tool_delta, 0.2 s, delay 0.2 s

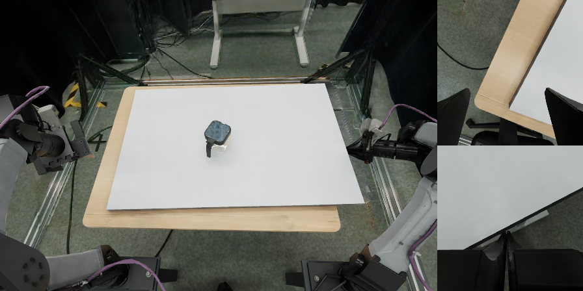R 414 728 390, -79 44 42, 46 -2 89, 0. L -443 561 291, -20 88 43, 91 0 42, 87. Camera 724, -4 86 50, 100 5 0

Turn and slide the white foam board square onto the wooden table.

R533468535509511506500
